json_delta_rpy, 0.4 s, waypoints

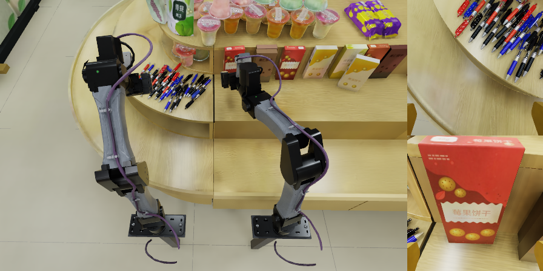R 536 -77 252, 94 12 -33, 14 -99 4, 93. L 364 293 351, 56 9 -83, 17 -99 0, 92. Camera -162 34 944, 51 3 -86, 1 -100 -2

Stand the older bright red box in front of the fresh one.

{"right": {"position": {"x": 4.0, "y": 0.4, "z": 26.8}, "rotation": {"roll": 2.4, "pitch": -3.9, "yaw": -1.1}}, "left": {"position": {"x": -0.1, "y": -0.1, "z": 0.2}, "grip": 1.00}}
